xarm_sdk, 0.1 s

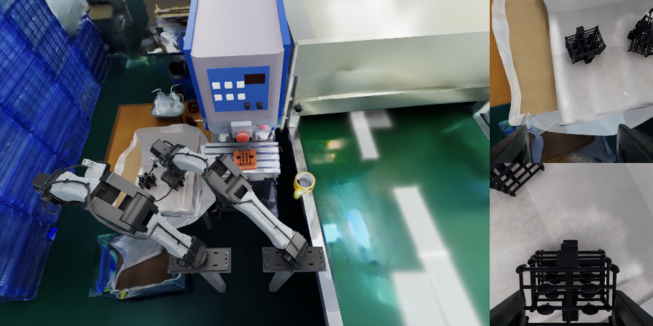R 342 298 139, 17 27 -95, 87 -49 1, 62. L 222 480 284, 53 -10 -84, -17 -99 1, 61. Camera -180 -4 1106, 52 1 -85, -1 -100 -1
right.set_servo_cartesian([342.0, 297.9, 139.4, 179.2, -18.6, 60.7])
right.set_gripper_position(534)
left.set_servo_cartesian([222.3, 480.5, 284.0, 179.5, -32.7, -9.4])
left.set_gripper_position(525)

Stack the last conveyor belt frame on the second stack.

right.set_servo_cartesian([342.3, 297.9, 133.4, 179.5, -18.5, 60.8])
right.set_gripper_position(439)
left.set_servo_cartesian([222.4, 480.4, 284.1, 179.5, -32.7, -9.4])
left.set_gripper_position(531)
